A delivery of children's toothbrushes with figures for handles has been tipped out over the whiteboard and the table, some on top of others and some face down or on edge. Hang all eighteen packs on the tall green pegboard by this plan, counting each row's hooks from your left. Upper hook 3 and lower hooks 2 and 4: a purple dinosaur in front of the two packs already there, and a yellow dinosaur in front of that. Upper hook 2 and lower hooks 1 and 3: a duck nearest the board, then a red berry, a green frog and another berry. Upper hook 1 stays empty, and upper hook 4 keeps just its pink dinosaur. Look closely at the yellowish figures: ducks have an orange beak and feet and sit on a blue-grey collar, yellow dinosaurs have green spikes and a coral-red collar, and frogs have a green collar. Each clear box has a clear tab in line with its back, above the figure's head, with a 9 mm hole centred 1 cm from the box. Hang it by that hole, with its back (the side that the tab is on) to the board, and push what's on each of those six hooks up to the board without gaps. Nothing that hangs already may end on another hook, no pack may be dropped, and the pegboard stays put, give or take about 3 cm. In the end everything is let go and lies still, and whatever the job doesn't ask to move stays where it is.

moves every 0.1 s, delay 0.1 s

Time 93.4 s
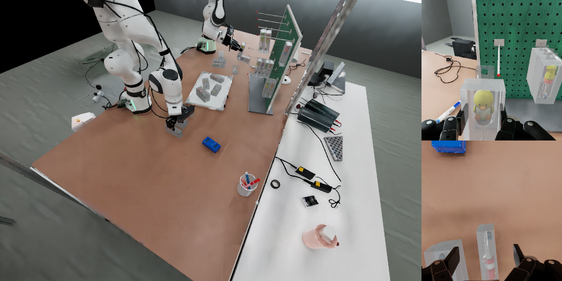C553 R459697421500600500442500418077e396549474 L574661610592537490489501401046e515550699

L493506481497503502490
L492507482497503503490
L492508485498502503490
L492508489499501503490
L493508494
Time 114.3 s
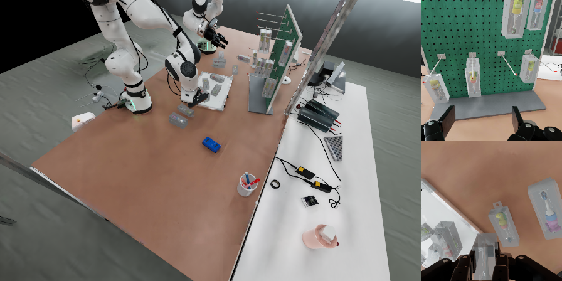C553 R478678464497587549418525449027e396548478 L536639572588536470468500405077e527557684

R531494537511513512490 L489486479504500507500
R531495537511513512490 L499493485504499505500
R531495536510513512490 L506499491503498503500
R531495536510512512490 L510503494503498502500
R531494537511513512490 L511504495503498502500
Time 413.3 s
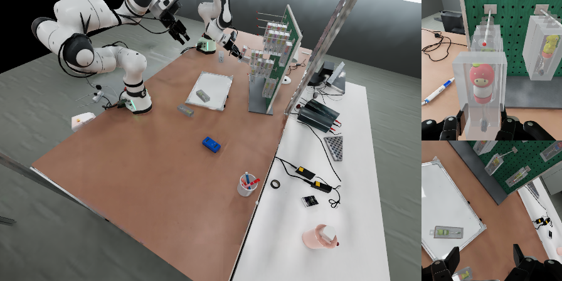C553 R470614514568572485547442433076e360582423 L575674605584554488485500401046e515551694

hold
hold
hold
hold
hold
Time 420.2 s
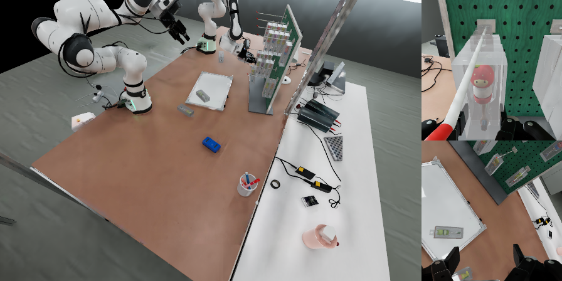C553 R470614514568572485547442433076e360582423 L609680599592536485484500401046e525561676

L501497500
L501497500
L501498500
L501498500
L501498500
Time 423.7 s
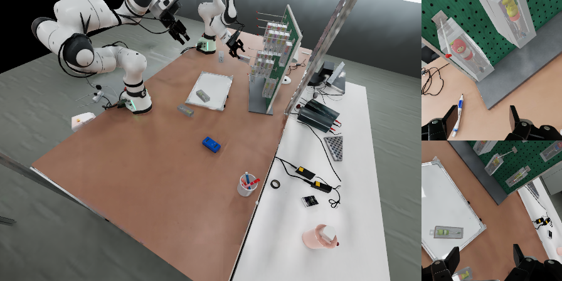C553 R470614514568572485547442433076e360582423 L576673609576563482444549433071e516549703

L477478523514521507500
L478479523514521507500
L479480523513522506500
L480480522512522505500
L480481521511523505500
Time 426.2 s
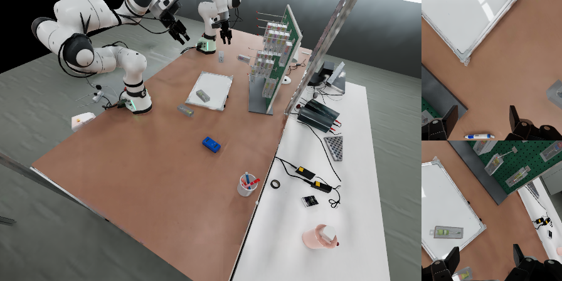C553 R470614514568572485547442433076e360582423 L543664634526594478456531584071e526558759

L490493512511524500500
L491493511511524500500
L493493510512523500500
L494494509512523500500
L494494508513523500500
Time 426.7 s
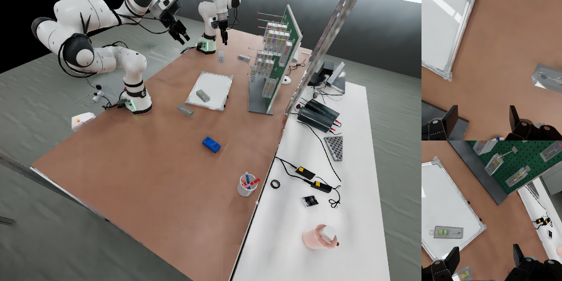C553 R470614514568572485547442433076e360582423 L539666639521597487485517597071e532560760

L495495508513523501500
L496496507514523501500
L498498507514523501500
L499499506515522501500
L500502505515522501500
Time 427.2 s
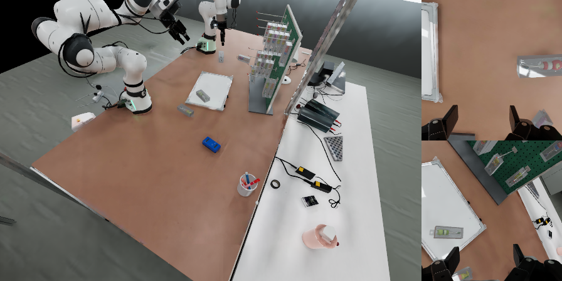C553 R470614514568572485547442433076e360582423 L536668643518598498515500599071e537561757

L501503504516522501500
L502505504517521501500
L503506504518521502500
L505507503518521502500
L506507502518521503500
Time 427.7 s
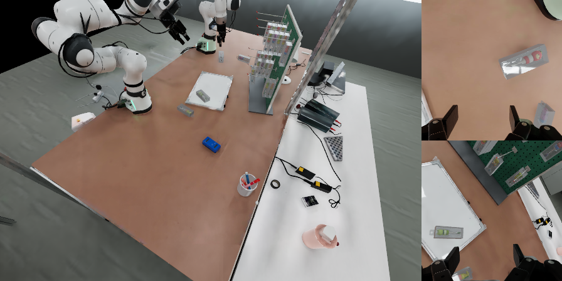C553 R470614514568572485547442433076e360582423 L534671647515598511543484589071e541559750

L506508502518521503500
L507508502518520504500
L507509502518520505500
L508510502518520505500
L509511502517520506500
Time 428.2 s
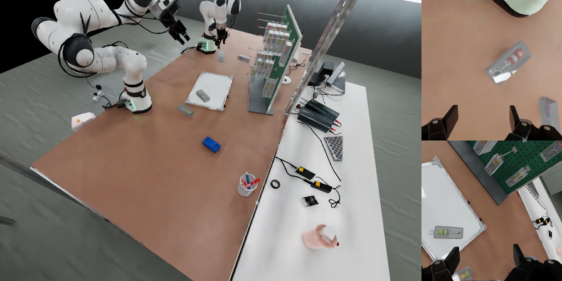C553 R470614514568572485547442433076e360582423 L533676650513596527567472569071e541555737

L509511502517520507500
L510512503516520508500
L511512503516520509500
L511513502515519510500
L511514502514519511500
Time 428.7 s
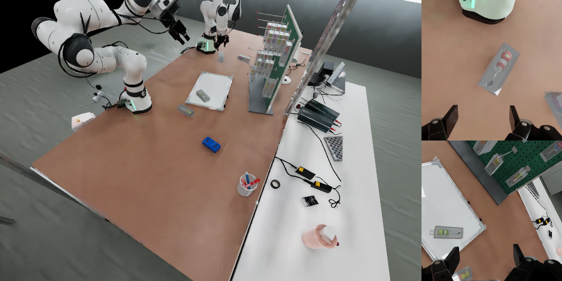C553 R470614514568572485547442433076e360582423 L533683653509591541586472543071e538552724

L512515501513519511500
L513516500511519512500
L513511497507514507500e478497465
L514509496505513506500e507505477
L511507496504512507500
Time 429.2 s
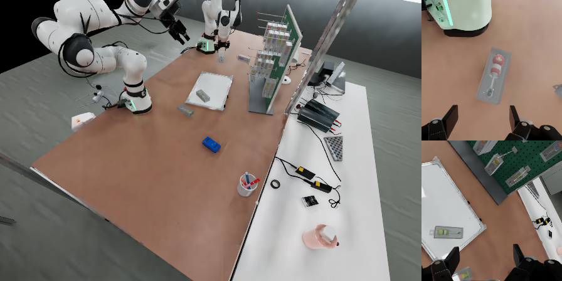C553 R470614514568572485547442433076e360582423 L534689656504585552597484519071e531550710

L509507498504512509500
L507504499503509508500e556521504
L503504499502508509500e564525511
L499505498501508511500
L499507498500508512500
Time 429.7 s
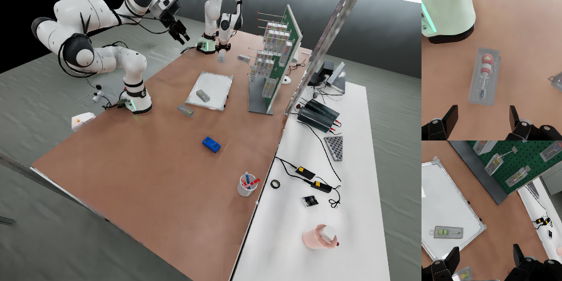C553 R470614514568572485547442433076e360582423 L537692658507583556599488505071e538553707

L499508498500509512500e574539518
L500505496499508510500e569540518
L499503494499505508500
L499502492498502506500
L502500492498500503500
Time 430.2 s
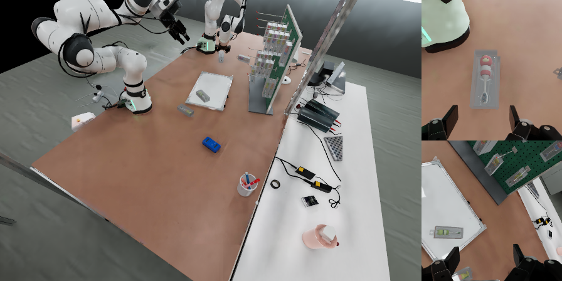C553 R470614514568572485547442433076e360582423 L536695659504582557600499495071e553561710

L504499493
L506498493
L504498494
L501499496
L498500498
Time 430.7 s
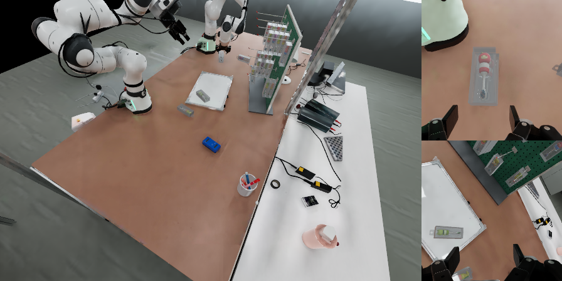C553 R470614514568572485547442433076e360582423 L538695658503583556600499495071e558564711

L498500499
hold
hold
hold
hold
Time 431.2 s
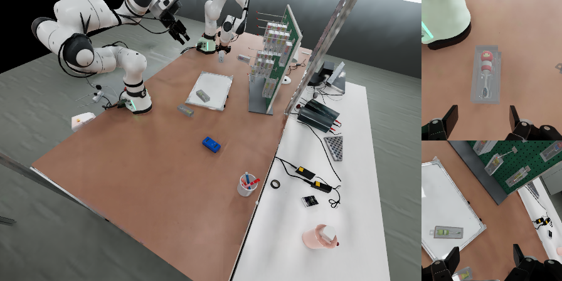C553 R470614514568572485547442433076e360582423 L537695657501583555600501496071e561566712

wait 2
L501500502
L501510510501499499500
L500518517501498499500
L500524522501497499500e520517509
L497527522e527524511
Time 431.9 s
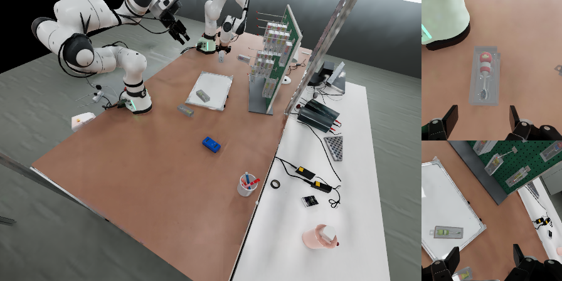C553 R470614514568572485547442433076e360582423 L538696659502583556600499497071e561566713

L493526517
L489523514499498504500
L489520511499498504500e531532514
L490517509499499504500e529531514
L490515509499499504500
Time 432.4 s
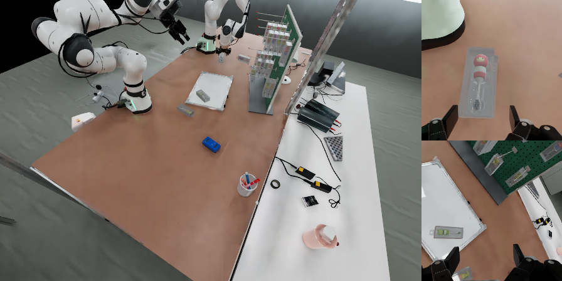C553 R470614514568572485547442433076e360582423 L540703664504582557600497497071e567572715

L489512507499499504500
L490512508499499504500e521526513
L492512509e520525512
L492512510
L492511510
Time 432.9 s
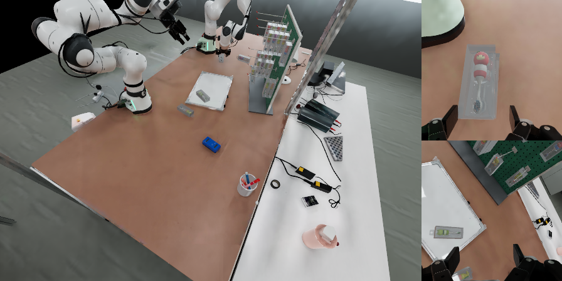C553 R470614514568572485547442433076e360582423 L539706665503583556600498498072e573578717

L491508509500499503500
L492505507
L492504506e507509504
L493504506e506509503
L492504505
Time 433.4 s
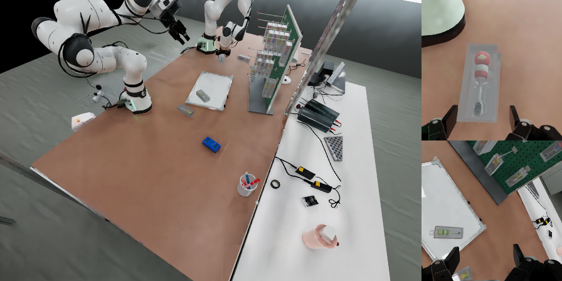C553 R470614514568572485547442433076e360582423 L539707666502583555600498499072e576581719

L492503505
L495503503
L498502502501499501460
L500501501501500501460
L501500500500500500460
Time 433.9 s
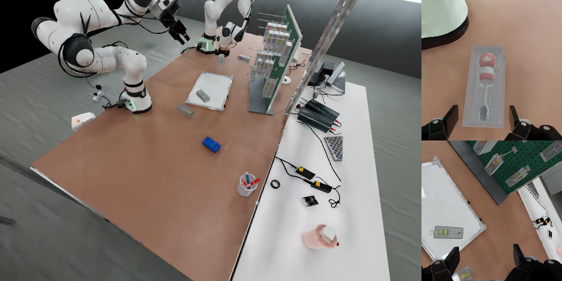C553 R470614514568572485547442433076e360582423 L537708668501583556600500499062e577583720

L502499499500500500460
L502499498500500500460
L502499498500500500460
L502499498500500500460
L502499498
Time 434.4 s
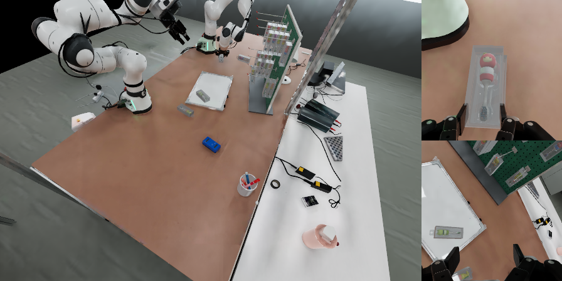C553 R470614514568572485547442433076e360582423 L536708668500583556600501499046e577584720

L502499498
L502499498
L502499498
L502499499
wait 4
R496496507506505500500 L500485501
R492491514513509500500 L500470501
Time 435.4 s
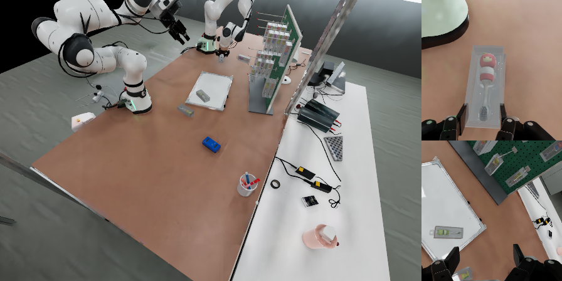C553 R470614514568572485546442433076e360582423 L537708667500583556600500499046e577583720

R492491514512508501500 L499471501
R489490518514510502500 L495469498499494496490e497497518
R487490520517512504500 L491472496498487491490e496495514
R485491522519515505500 L485469491495481488490
R486491522520517506500 L479465486492479488490
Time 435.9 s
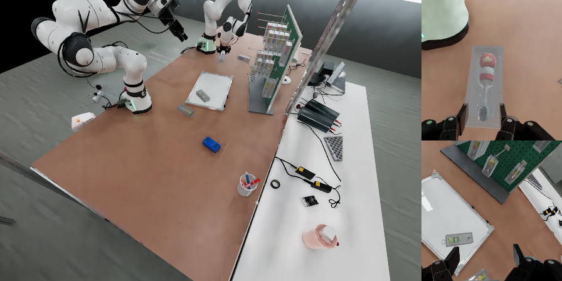C553 R467612517567574489536455418076e360582424 L539698664503585553600494504046e575581725

R487491522519518507500 L476463483491478489490
R489492522519518508500 L476462482490477489490
R493494519513513507500 L480474490493483493490
R495494519512514507500 L479475489492483494490
R495495520513516508500 L477475487492481495490
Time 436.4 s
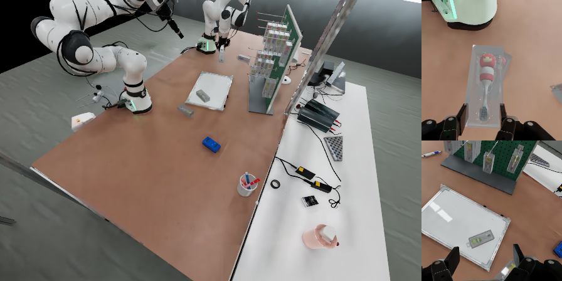C553 R463610521560580496521479404076e360581425 L535685656504590543594482530046e572577730

R496495518510513506500 L478481490493484497490
R497494518510514507500 L476477486492483497490
R497494519512517507500 L475475483490481498490
R498495517509514506500 L477481487492484499490
R499494518510515506500 L476477484491482499490e492493510
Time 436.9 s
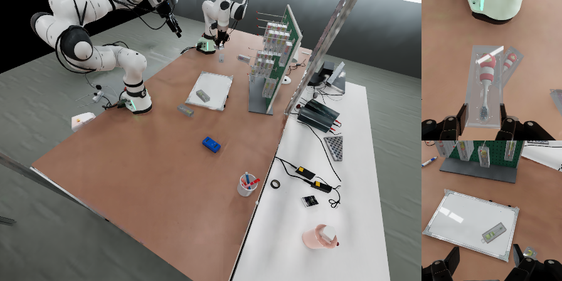C553 R460609525555584499505496400076e360578427 L531675649503594533584480550046e569575734

R498494521512517507500 L474475481491480500490
R498492523515520507500 L472470477489477500490
R499491525515521507500e489475530 L472468475488475500490
R500491526515522506500e488475532 L472467474488475500490
R501491526515522506500 L472468475489474501490
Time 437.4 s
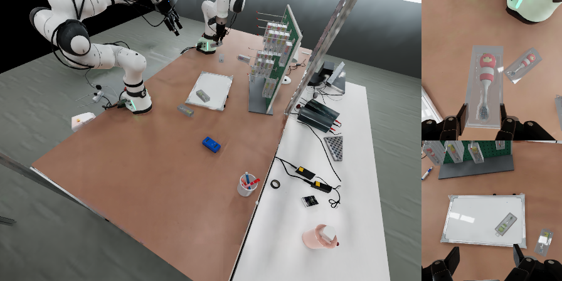C553 R459607530550587504483515403076e358575431 L526665640501598519568485572046e566572738

R503491527516523506500 L472469475489474501490
R504491528516522505500 L472471475490474502490
R505491529517522505500 L472472476490474502490
R505491530517522504500 L472473476491474502490e481483500
R506491531517522504500 L472474477491474501490e478480498
